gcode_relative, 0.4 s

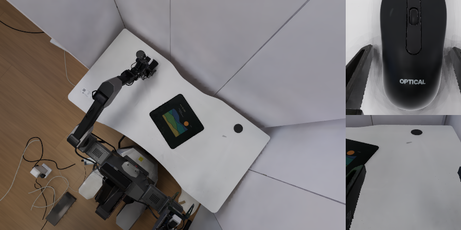R 132 -326 233, 99 3 -12, 3 -100 0, 92. L 603 321 19, 62 1 -78, 2 -100 0, 76. Camera 345 -74 1369, 8 6 -99, 63 -78 0

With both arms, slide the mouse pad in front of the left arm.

T1 G91 G1 X34.5 Y12.1 Z-8.2 A-2.3 B10.3 C4.6 S78.8
T2 G91 G1 X-13.7 Y-3.0 Z27.5 A-0.1 B-0.4 C-0.4 S75.6
